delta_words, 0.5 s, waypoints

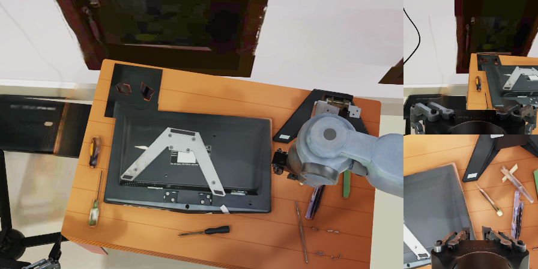R 174 1046 233, -8 100 5, 95 9 -31, 22. L -312 947 103, 13 59 80, 99 -4 -13, 103. Camera 1135, 0 96 29, 100 0 0

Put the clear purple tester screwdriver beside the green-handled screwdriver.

R right 92 down 13 away 22 tipnear 3 cw 3 tipright 4 close 1
